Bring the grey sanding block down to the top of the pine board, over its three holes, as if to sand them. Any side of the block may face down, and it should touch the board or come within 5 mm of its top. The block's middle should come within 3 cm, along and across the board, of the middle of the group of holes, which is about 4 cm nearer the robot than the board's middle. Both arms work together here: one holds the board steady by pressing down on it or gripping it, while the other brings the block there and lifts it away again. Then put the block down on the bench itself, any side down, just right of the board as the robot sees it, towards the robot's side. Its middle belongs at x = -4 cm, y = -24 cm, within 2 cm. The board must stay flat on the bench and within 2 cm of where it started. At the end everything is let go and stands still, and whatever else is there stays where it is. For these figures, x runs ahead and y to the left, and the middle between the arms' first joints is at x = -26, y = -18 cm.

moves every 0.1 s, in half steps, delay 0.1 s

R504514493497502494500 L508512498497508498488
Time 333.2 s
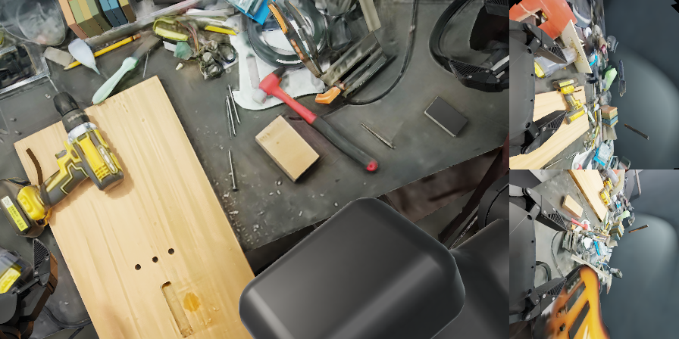C581 R582723346431558544554500584108e634689232 L411723263474558577595501531108e482713165

R509528484492504489500 L518526496492514498488
R510546469487504482500 L528546491488522498466
R514560462483506477500e526460494 L542560491484530496472
R515566456480506475500e530458500 L544568488481532494460
R516570451479506472500 L544566488480534495468
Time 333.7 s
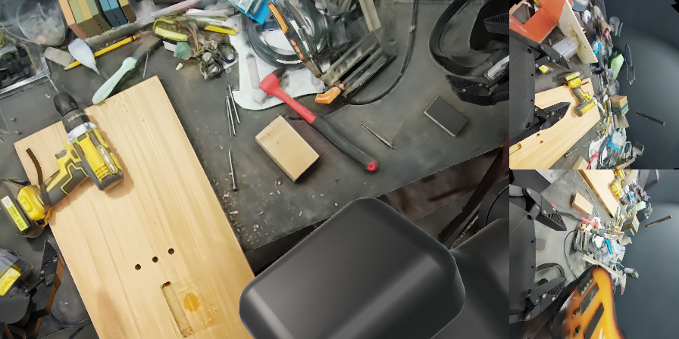C581 R586734341443571541558500581108e637684231 L417732262489565575599502513074e478708158

R515570453479506472500 L544568488480534498460
R513568452480506475500 L545570489480534498467
R513564457480506478500 L542582487482532499461
R510562457480504478500 L538590489483530502474
R506544473486502483500 L526578490488518500480e475484491
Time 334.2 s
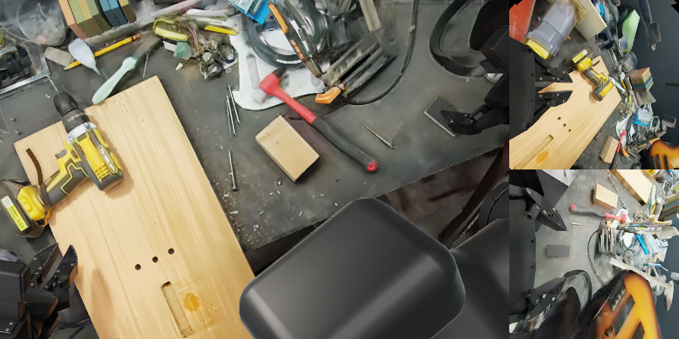C581 R591752329465589529564500576108e641681235 L428749260510576564598501483015e468701151

R500528484491502491500 L512558495494508499491
R499512493496502495500 L506532494
R497502498e506496510 L503510499
R498498503e505494507
R503498502
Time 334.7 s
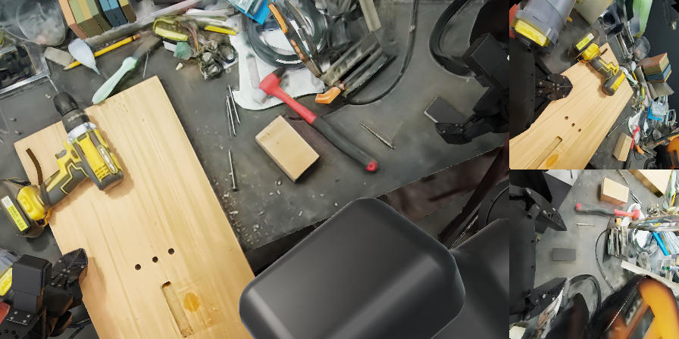C581 R591757326471593524566501575108e642682240 L431759259515579560597500477000e465699150

hold
hold
hold
hold
hold
R498516495500500500460
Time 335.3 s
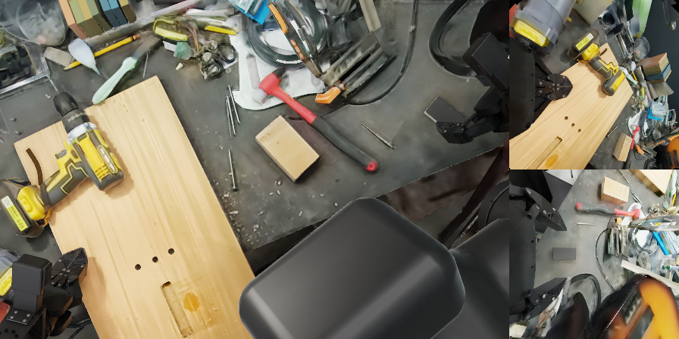C581 R592757326471593524566500576108e642682240 L431759259514579560597500477000e465699150

R499532490500500500460
R501550487498500499466
R502556488498500499482
R499548490
R499538493
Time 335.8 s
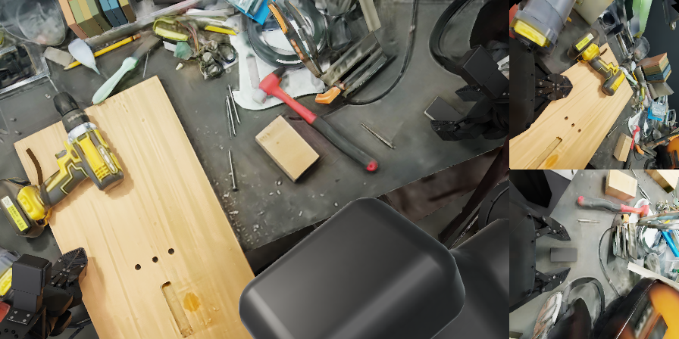C581 R592766325472593525565500576069e641682239 L431759259514579560597500477000e465699150

R498526499
R499520502
R499510502
R499504502
hold
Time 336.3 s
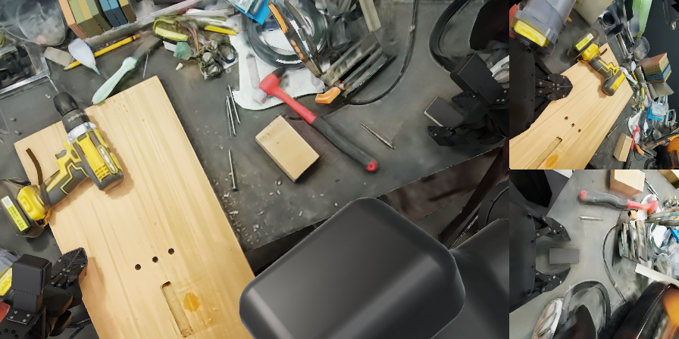C581 R592771324472593524565500576069e641683239 L431759259514579560597500477000e465699150

hold
hold
hold
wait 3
R498500499500500500460
R497500501500500500460
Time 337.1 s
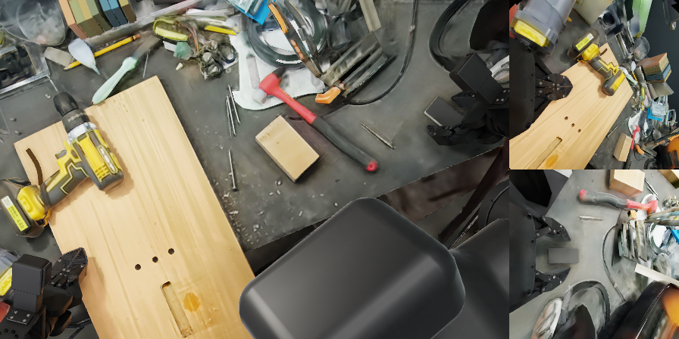C581 R592771324472593524565500576064e641683239 L431759259514579560597500477000e465699150

R497500501500500500460
R500500500500500500460
R501498498500500500464
R501498498500500500464
R501476498500500500464 L502510497
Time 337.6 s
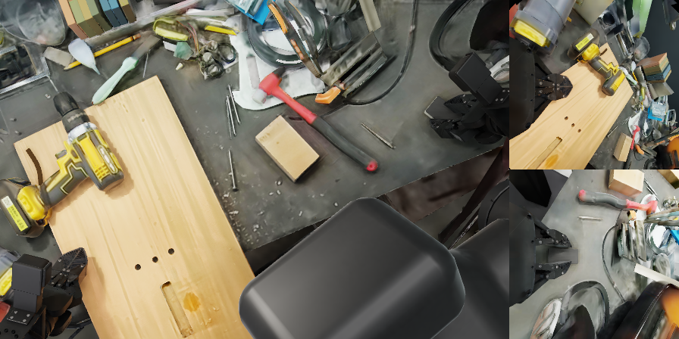C581 R592771324472593524565500576037e641683239 L431759259514579560597500477000e465699150

R501454498 L504518493
R479430493500494500490 L507524492
R459416486500490500490 L507524492
R425442479502480501490 L506518494
R400474474502474501490 L505514496
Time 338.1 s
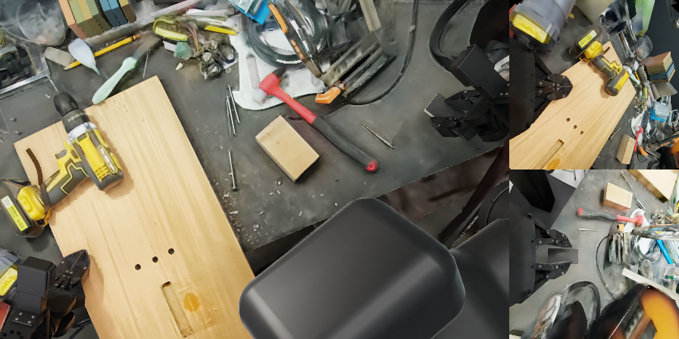C581 R586758322471593523562500579037e642682241 L431763258514579560597500477000e467700150

R386494462499472502490 L504512497
R382496461501470503490 L504510497
R384496458501470503490 L502510497
R384496458499472502490 L503510495
R383496455499474502490 L503510495
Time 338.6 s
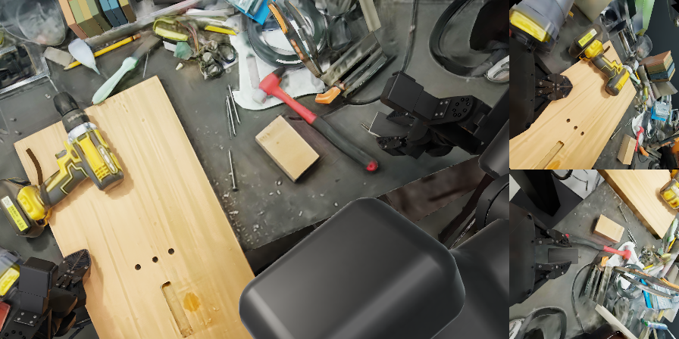C581 R560756312466593515541500591037e639690257 L431764258514579560597501476000e467700150

R386494459502474501490 L503510495
R395494462502476497490e445512668 L503510495
R383492455502474497490e415524668 L503510495
R368488445501470498490e385536653 L504510493
R364488440502468497490e365540635 L504510493
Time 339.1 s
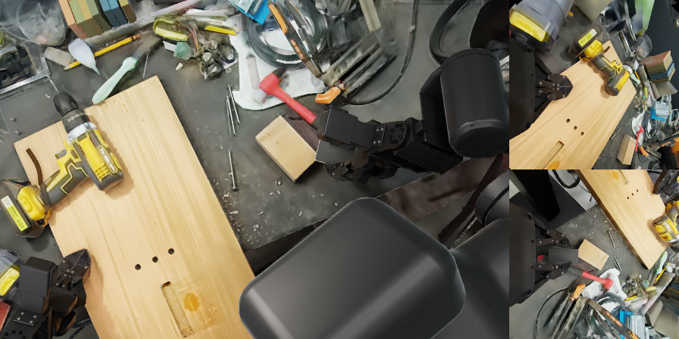C581 R536757301462592508525501597037e628697282 L431764259514578560597501476000e467700150

R367492439502470497490e360534612 L504510493
R373494436501472498490e363524586 L504510493
R389496440502476501490 L504510493
R398498441502478501490 L504510493
R399498434499480502490e386500535 L504510493
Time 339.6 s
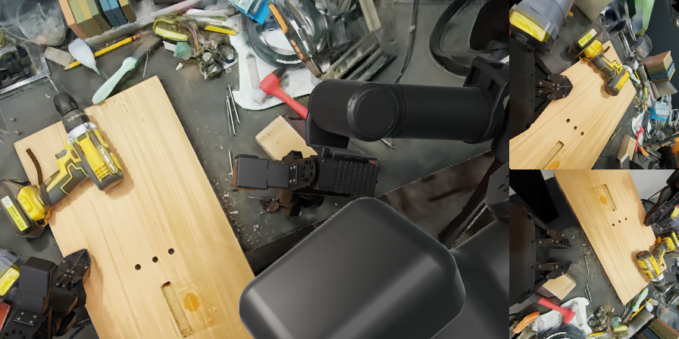C581 R507756286463593501503500600037e597704302 L431764259514578560597501476000e467700150

R401498435499482502490e387490533 L504510493
R404498442502482501490 L504510493
R402498438500482500490 L504510493
R400496437500486500490e383480501 L504510493
R402496438502490501490e386470498 L504510493
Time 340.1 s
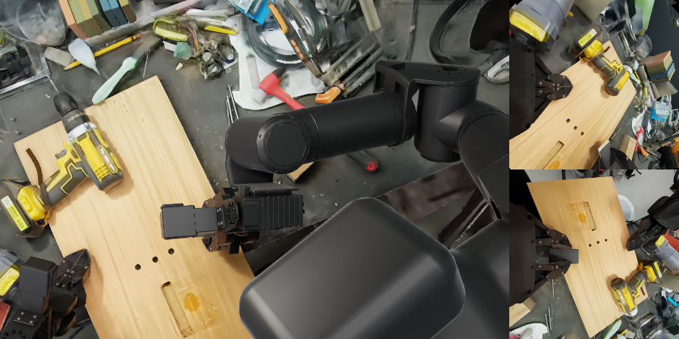C581 R481756269463593495489501599037e569704305 L431764259514578560597501476000e467700150

R403500444503494499490 L504510493
R404502437 L504510493
R430522454 L504510493
R458544469e463482493 L504510493
R484542487e486482513 L504510493
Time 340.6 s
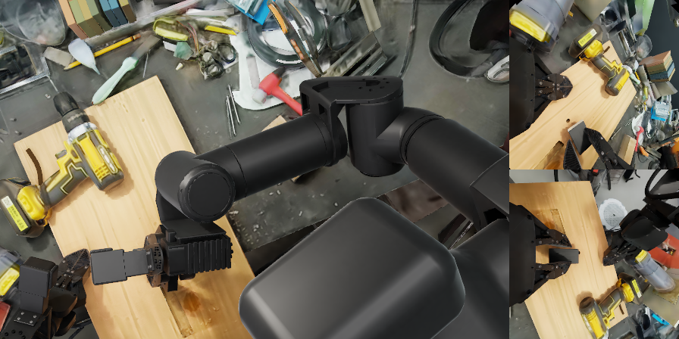C581 R459759256463593494486501599037e546699299 L431764259514578560597501476000e467700150

R497526501 L504510493
R502518501 L504510493
R503518499 L504510493
R503512499 L504510493
R504506497e500494509 L504510493
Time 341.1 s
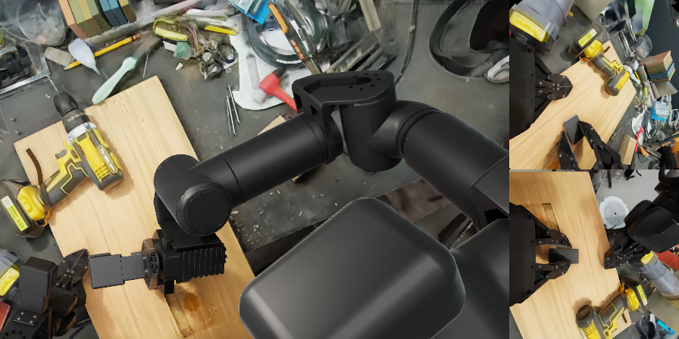C581 R458765255463593495485500599037e544698301 L431764259514578560597501476000e467700150

R504504497e500494509 L504510493
R504504500 L504510493
R504502500 L504510493
R504502500 L504510493
R503502499 L504510493
R502502501 L504510493
L504510493
L504510493
L504510493
L504510493
L504510493
R502478501 L504510493
R502454501 L504510493
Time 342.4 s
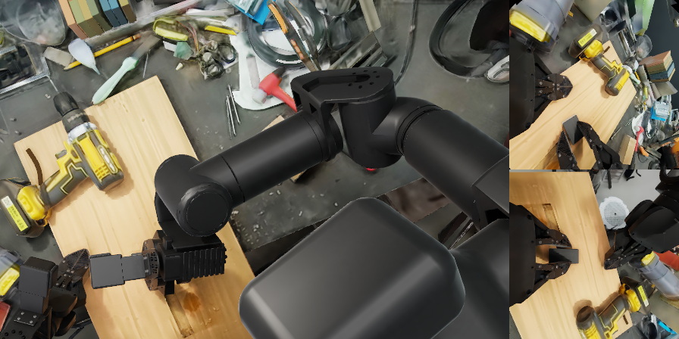C581 R459765255464593494485501599037e545697302 L431764259514578560597501476000e467700150

R522434514 L504510493
R546430528 L504510493
R576460545 L504510493
R591484551e597490561 L504510493
R602496550e609488554 L504510493
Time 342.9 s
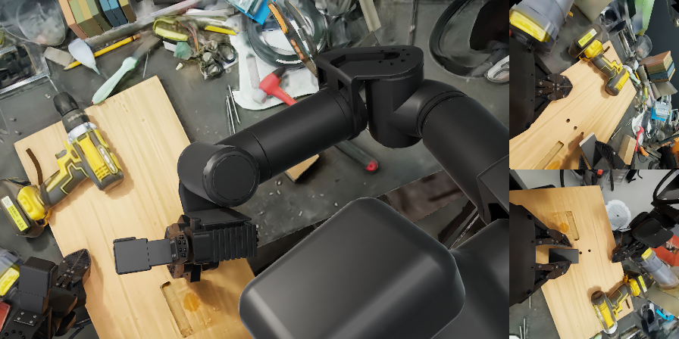C581 R472754261464593494485500599037e555695309 L431764259514578560597501476000e467700150

R601496552 L504510493
R601496549 L504510493
R601496549 L504510493
R599502548 L504496493
R598510550 L504482493
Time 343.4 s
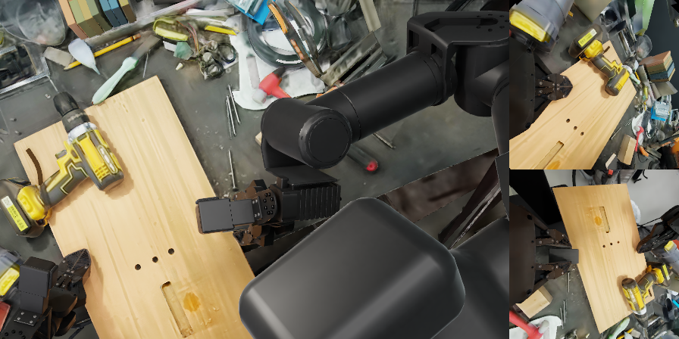C581 R499755275464593494485501599037e584692318 L431764258514579560597501476000e467700150

R567544533 L503456490
R535572515 L499436490
R516562495 L497436485
R507542492 L496440479
R496524495 L497456480
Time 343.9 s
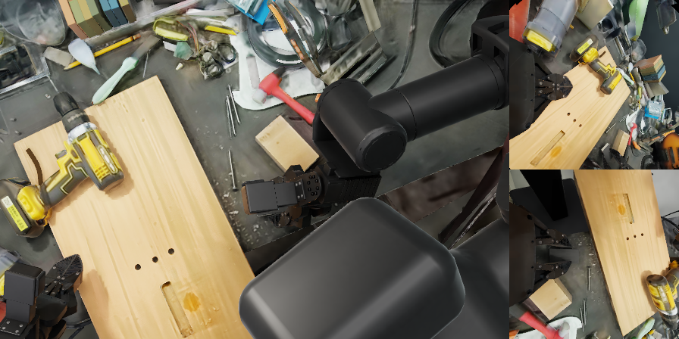C581 R512768281464593495485500599037e603689316 L430752255514579560597500477000e466697148

R496518495 L499470486
R494508494 L502486492
R493500496 L504494497
R493498496 L505500498
R493496496 L505500498
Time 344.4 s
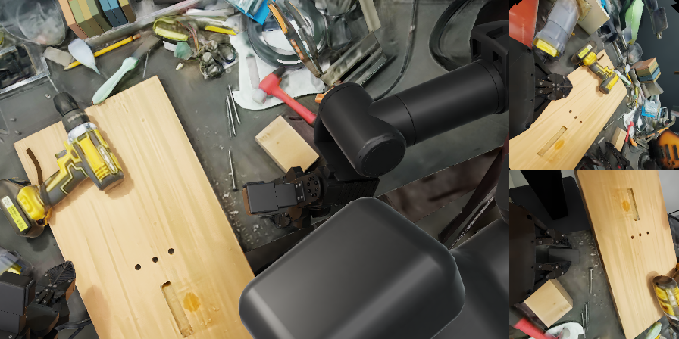C581 R512771281464593495485500599037e603690315 L430747253514579560597501477000e466696146

R493496496 L503500499
R493496496
R493498496
R497498498
hold
hold
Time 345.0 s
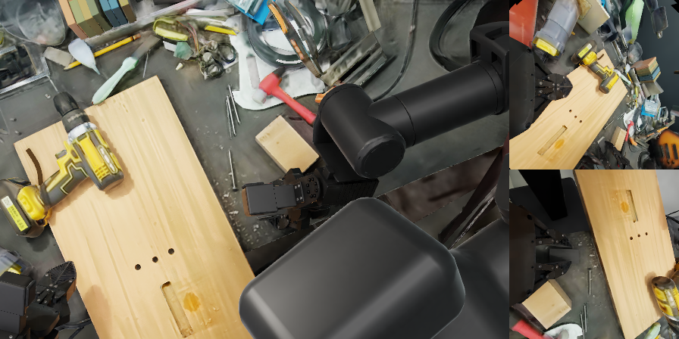C581 R512771281464593494485501599037e603690315 L430747253514579560597500477000e466696146

hold
R497498501501500503526
R499498502502500501526
R503500499498498499523
R500500500500498500509
R498482503
R500466500
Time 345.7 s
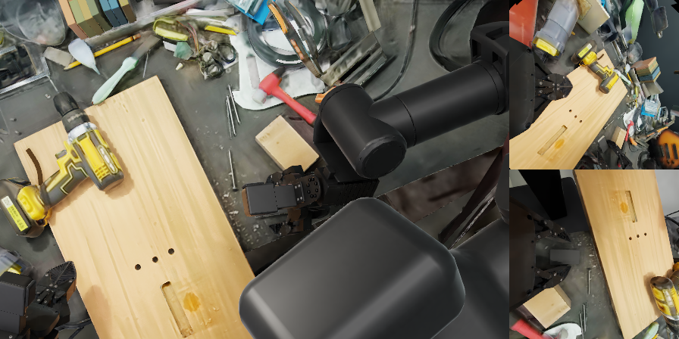C581 R512770281463593494485500599062e603690315 L430747253514579560597500477000e466696146

R500440504
R505424507
R510422510
R516428512
R515446511
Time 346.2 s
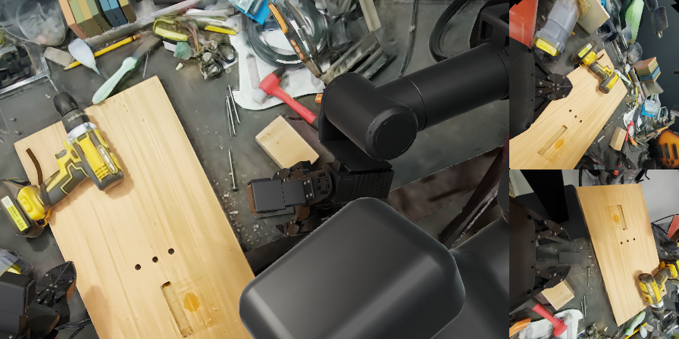C581 R515755280464593493485501599062e604686318 L430747253514579560597500477000e466696146

R510462510
R503482506
R499494506
hold
hold
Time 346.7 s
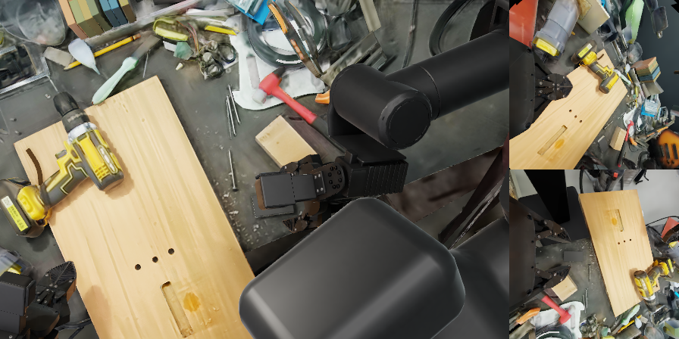C581 R517749281463593494485500599062e605682320 L430747253514579560597500477000e466696146

hold
hold
hold
hold
hold
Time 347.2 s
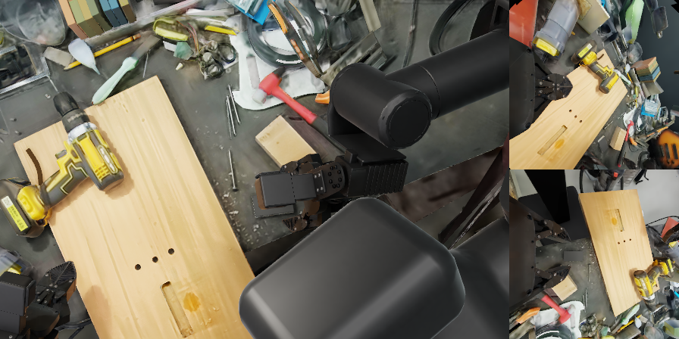C581 R516748282463593494485500599062e605682320 L430747253514579560597500477000e466696146

hold
hold
hold
hold
hold
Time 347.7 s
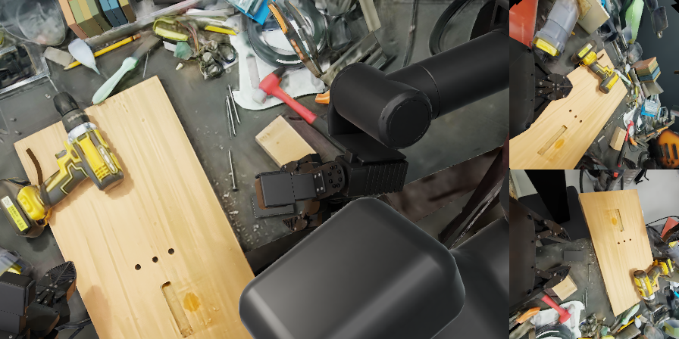C581 R516748282463593494485500599062e605682320 L430747253514579560597500477000e466696146

done
